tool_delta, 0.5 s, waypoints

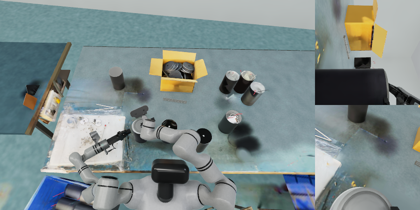R -42 1010 506, -4 85 53, 90 -20 39, 0. L -161 1019 438, 85 0 53, 1 -100 0, 18. Camera 1189, 1 85 53, 100 -2 0

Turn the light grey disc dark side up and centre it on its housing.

R495511503500501501500 L500500500500500500501
